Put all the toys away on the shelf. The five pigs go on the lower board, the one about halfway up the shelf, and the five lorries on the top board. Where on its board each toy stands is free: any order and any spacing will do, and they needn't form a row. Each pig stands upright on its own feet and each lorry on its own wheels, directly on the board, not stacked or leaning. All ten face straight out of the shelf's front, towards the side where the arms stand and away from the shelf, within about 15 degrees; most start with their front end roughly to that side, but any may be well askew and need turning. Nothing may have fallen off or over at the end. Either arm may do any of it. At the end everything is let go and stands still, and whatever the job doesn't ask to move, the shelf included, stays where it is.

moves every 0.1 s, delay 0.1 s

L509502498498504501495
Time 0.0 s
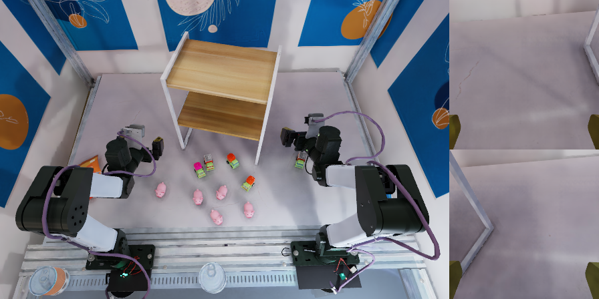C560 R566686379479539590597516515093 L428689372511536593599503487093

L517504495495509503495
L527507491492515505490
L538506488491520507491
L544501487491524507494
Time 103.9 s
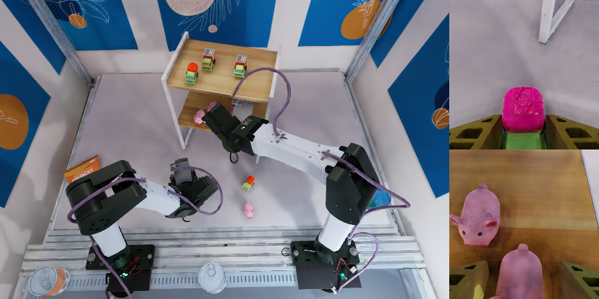C560 R515666370517563576598499479052 L461707345474551582596501529030

L500500500500500500495
R500498491 L501494499500500500495
R499497483 L501489498500500500505
R498496475 L502481496
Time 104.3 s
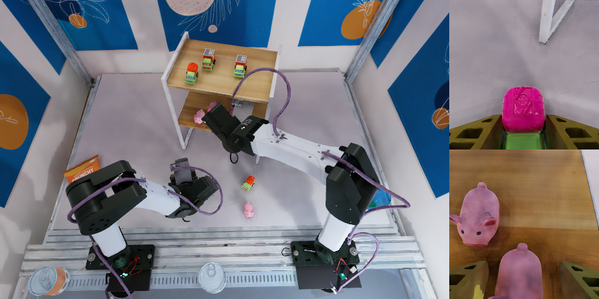C560 R515666370517563576598498479052 L461707345474551582596501529030

R497492471 L504473494
R497491466 L505465491
R500491465 L507460489
R504490460501502500500 L504459489501501498500
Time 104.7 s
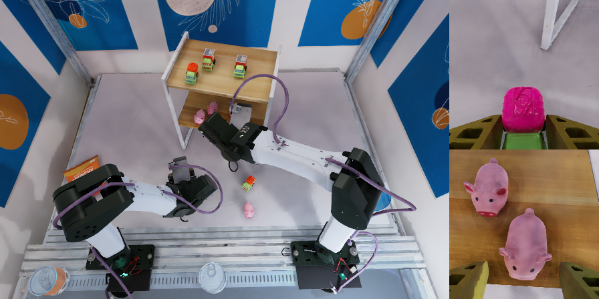C560 R512666362514564576598500482052 L461702344474551582596502529030

R507488457501501501500 L499460490500501499500
R515485456501499501500 L494463493500502500500
R521483458501499502500 L496466496499504500500
R528486461501499501500 L500465501498506499500
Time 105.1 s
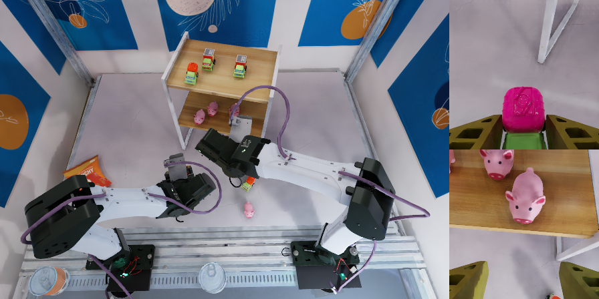C560 R511663350508565576599503486052 L460692341477551583596499527030

R531489463500499501500 L503465505497508499500
R530496462500497500500 L509459511496509500500
R528501461500496500500 L515455515496510500500
R522507464500496499500 L522451515496510500500
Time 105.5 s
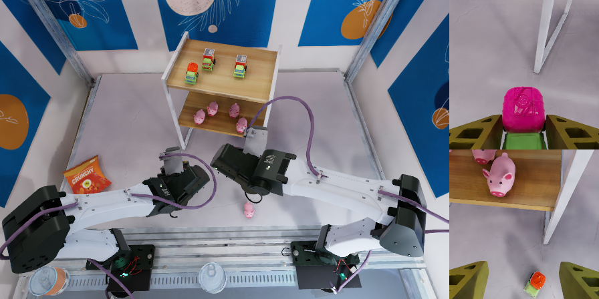C560 R519660338502565576599507491052 L461683343482554582598499522030

R516511469500497499500 L524452513496510500500
R513512475501498498500 L522456510496510501500
R510514479 L522458507497509502500
R508514482502500498500 L523461505497509503500
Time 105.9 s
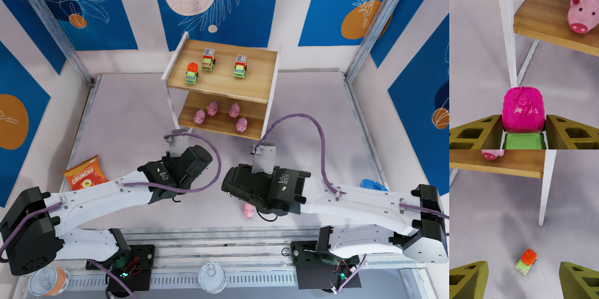C560 R522664329496566575600508498052 L468669348490555583599498513030

R506514484503501497500 L525461504497508503500
R505515485503501497500 L528461502497508503500
R503514487504501498500 L528461500497508503500
R503516488504502497500 L530461497498509503500
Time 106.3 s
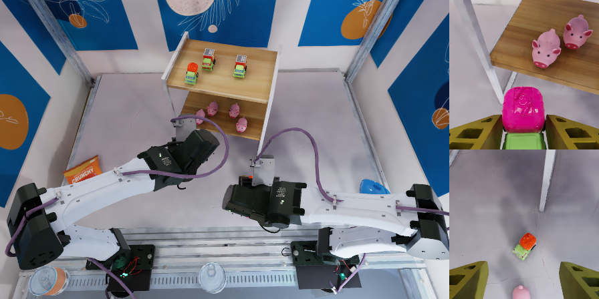C560 R522670323494567574600506502052 L475658352494556583600499508030

R501518489505502497500 L529461495498509503500
R500519489505501497500 L529461495499509502500
R500520489505501498500 L529461495499509502500
R498518490505501499500 L528461494499509502500
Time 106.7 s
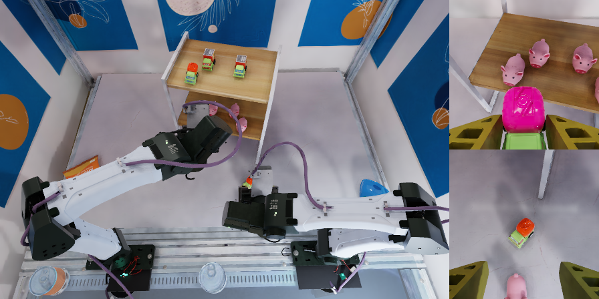C560 R523677318496567574600502504052 L484646353499556583600500501030

R496518490506501500500 L529460493499509502500
R496518490506501500500 L528460492500509502500
R497519489506500500500 L528461491500510502500
R497519489506500500500 L528462491500510503500
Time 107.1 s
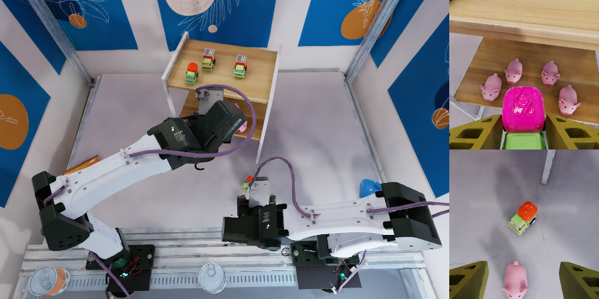C560 R522684314495567574600500506052 L494634353505554584600499494030

R498518490506500500500 L526464492500510503500
R499512494506501501500 L519474492500508502500
R499509495506501501500 L515479491500507502500
R499508496506501501500 L513481491500507502500
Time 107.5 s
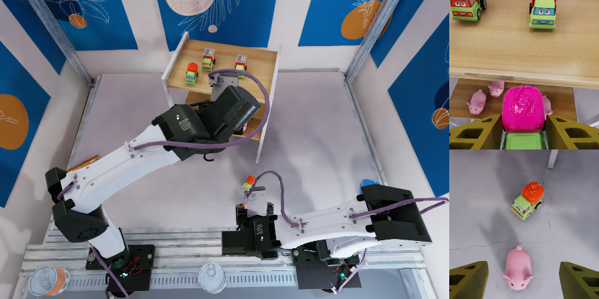C560 R521690310494566575600500508052 L501624353511553584599500487030

R500509495506500500500 L516479491501507501500
R502508496505500499500 L515480491501506500500
R502505497505500500500 L513483491501506500500
R501503498505500500500 L511485492500505500500
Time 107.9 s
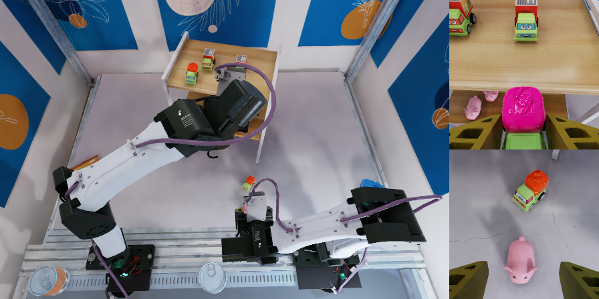C560 R520694308493566575600500509052 L505619352514552584599501483030

R502503499506500499500 L509487493500505500500
R502503499506500499500 L509487493500505500500
R502503499506500499500 L509488492500505500500
R502503499505500499500 L510487492500505499500
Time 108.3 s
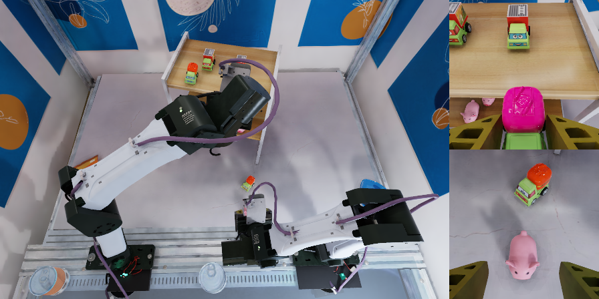C560 R520696307492566575600501510052 L507617353515551584598502481030

R502501500505500499500 L509489492500504499500
R503500501505501498500 L506492492500504499500
R503499501505501498500 L505494492500503500500
R503498501505500498500 L504494493
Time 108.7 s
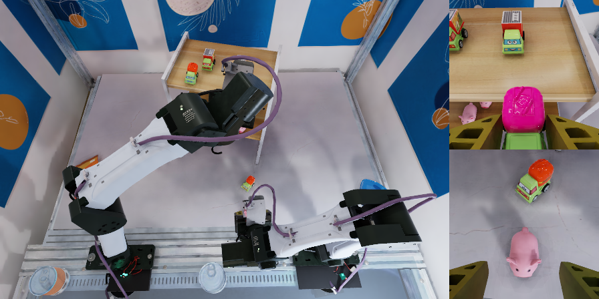C560 R520697306492566575600501510052 L508615352517551584598502480030

R503497502505500499500 L504494493
R503497502505500499500 L504494493
R503497502505500498500 L503494494
R504499502504500498500 L502496496
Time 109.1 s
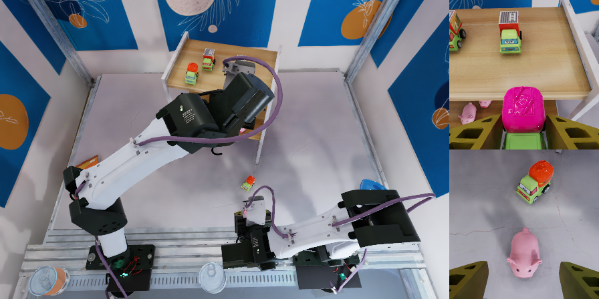C560 R520696306492564576600501510052 L509614351518551584598502478030

R504499501502501498500 L501497499
R504499501 L500499500
R504500501
R503500500 L501502500
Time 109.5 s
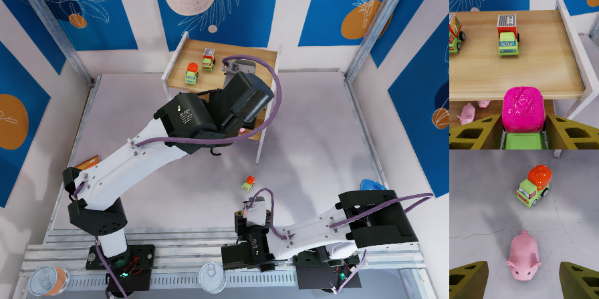C560 R520696306492562578600501509052 L509613350519551584597501477030

R502500500 L501502500
L500502500
hold
hold
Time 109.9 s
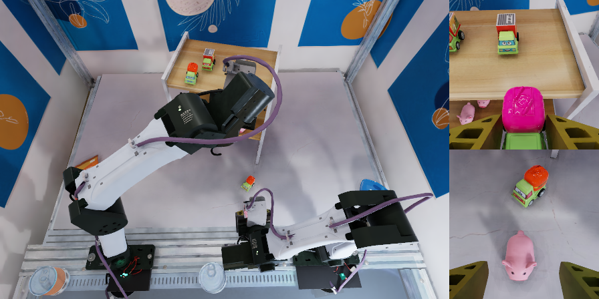C560 R521696306493562578600500509052 L509613351519551584597502477030

hold
hold
R498506502500500500512 L502503506
R497512504500500500512 L504504512
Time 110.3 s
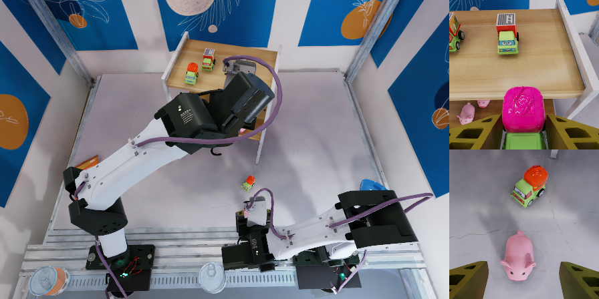C560 R521696306494562578600499509055 L509613350519551584597502477030

R496517506500500501506 L507506519500501500500
R494519507 L510507524
R493519508500501503500 L509504531501501497500
R491516508500500503500 L509499532502500495500
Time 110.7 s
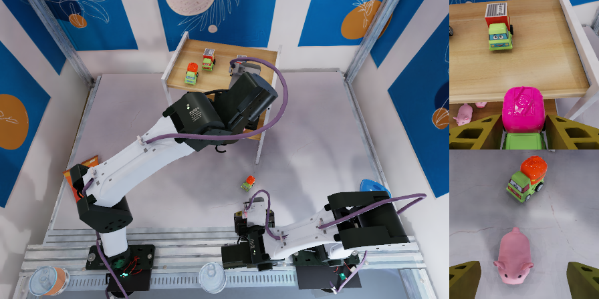C560 R522701307496562578600496508064 L511618354518554582597506475030

R491514506500500504500 L509495529503500494500
R492511506500500504500 L509493525504500494500
R493509505500500503500 L507493521504500494500
R494508505500499503500 L506495519503500495500
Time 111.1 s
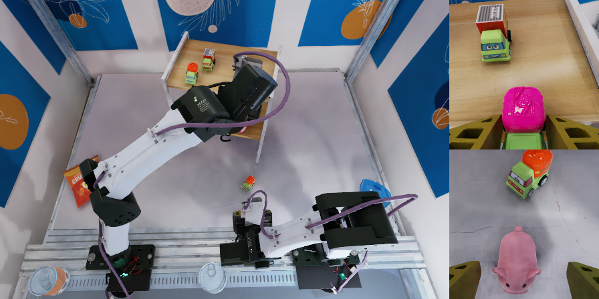C560 R521705309496562578600497507064 L513621360518554582597505475030

R495507504 L505496518503500495500
R495506504 L505498517502500495500
R495506504 L505499517502500496500
R495506504 L505501517502499496500
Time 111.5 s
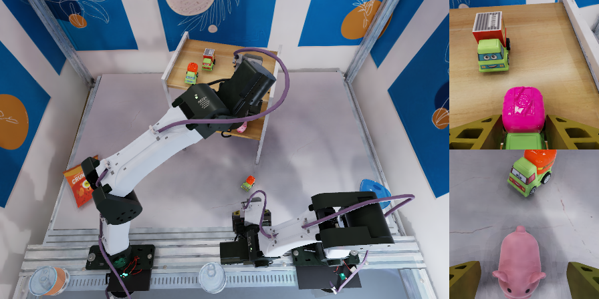C560 R520706309496562578600498507064 L514621363520553582597504474030

R496506504 L504501516502499497500
R496504503 L504501513502499498500
R497503503 L503501511
R497502503 L502501510
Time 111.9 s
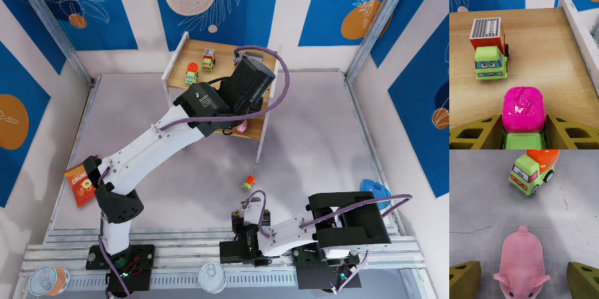C560 R520707310496562578600498507064 L514621365520552583597503475030

R497502503 L501501509
R497502503 L501501509
R498502502 L501501508
R498501501 L501501505
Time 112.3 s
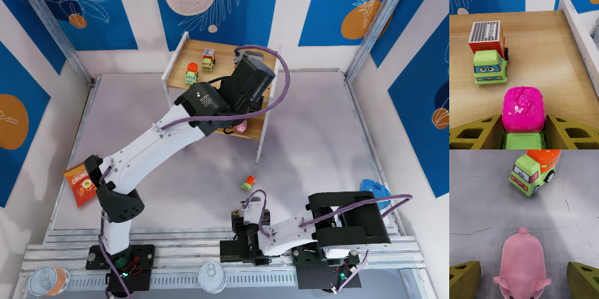C560 R520708310495562578600499508064 L515621367520551583597502475030

L500501502
hold
hold
hold
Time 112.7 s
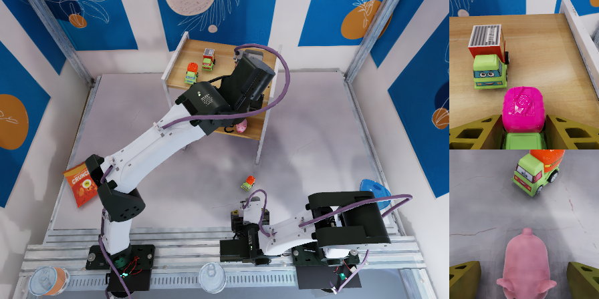C560 R519708310494562578600500508064 L515621368520551584597502475030

hold
R501500500500501500495 L500501500499500500528
R501500500500501500495 L500501500499500500528
R501500500500501500490 L499500499499500500517
